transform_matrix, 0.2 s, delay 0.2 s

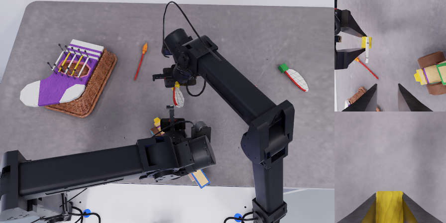R 395 -29 109, 19 21 -96, 21 -96 -17, 24. L 225 -25 189, 75 -4 -66, -66 -6 -75, 19. Camera -12 -14 824, 39 1 -92, 3 -100 0
right matrix: 0.960 0.212 0.185 0.395 0.172 -0.962 0.212 -0.029 0.223 -0.172 -0.960 0.109; gripper: 0.024
left matrix: 0.015 -0.661 0.750 0.225 -0.997 -0.065 -0.037 -0.025 0.073 -0.748 -0.660 0.189; gripper: 0.019

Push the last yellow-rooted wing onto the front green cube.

right matrix: 0.970 0.141 0.196 0.372 0.111 -0.981 0.156 -0.027 0.215 -0.130 -0.968 0.114; gripper: 0.008
left matrix: -0.086 -0.547 0.832 0.239 -0.996 0.050 -0.070 -0.028 -0.003 -0.835 -0.550 0.190; gripper: 0.017
